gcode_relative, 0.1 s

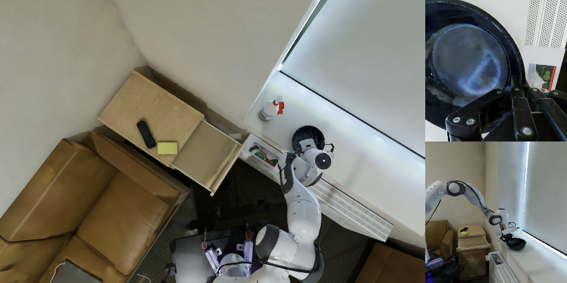R 526 -489 101, 15 -14 -98, -72 67 -21, 6. Camera 491 28 1373, 15 -4 -99, -19 -98 1

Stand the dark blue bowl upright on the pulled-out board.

G91 G1 X-1.9 Y1.9 Z9.3 A0.0 B0.0 C0.0 S0.5
